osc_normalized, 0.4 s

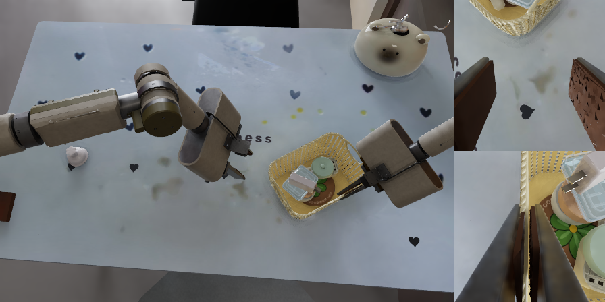R 427 -260 86, -26 59 -76, 86 51 11, 2. L 468 -37 139, -7 -42 -91, -97 25 -4, 47. Camera 196 -57 849, 39 7 -92, 5 -100 -5

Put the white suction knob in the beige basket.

[0.000, 0.000, 0.000, 0.000, 0.000, 0.000, 1.00, 0.088, 0.704, -0.067, -0.047, 0.012, 0.248, -0.10]
